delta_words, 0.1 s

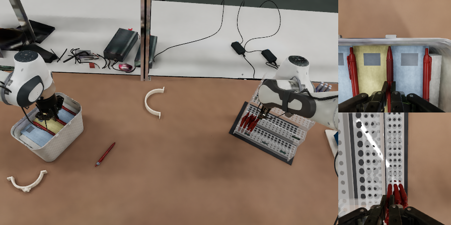R 500 935 655, 1 100 0, -49 0 -87, 9. L -402 962 613, 0 100 0, 52 0 85, 9. Camera 1097, 7 82 57, 100 -9 0

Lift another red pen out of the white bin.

R up 3 away 2 tipaway 0 close 9 L close 8
